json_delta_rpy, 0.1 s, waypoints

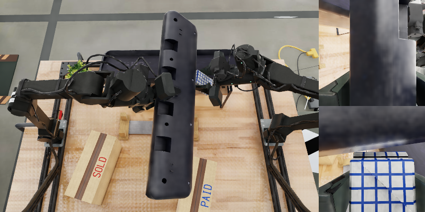R 120 -114 279, 16 87 -46, 98 -20 -5, 54. L 19 -20 373, 28 -82 -50, -9 -54 84, 55. Camera -305 13 1015, 41 0 -91, 0 -100 0

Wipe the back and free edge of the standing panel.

{"right": {"position": {"x": 25.3, "y": -1.3, "z": 1.7}, "rotation": {"roll": -0.1, "pitch": -0.4, "yaw": 0.1}, "grip": 0.49}, "left": {"position": {"x": -1.1, "y": -0.5, "z": -1.5}, "rotation": {"roll": 0.3, "pitch": 0.1, "yaw": -0.2}, "grip": 0.49}}
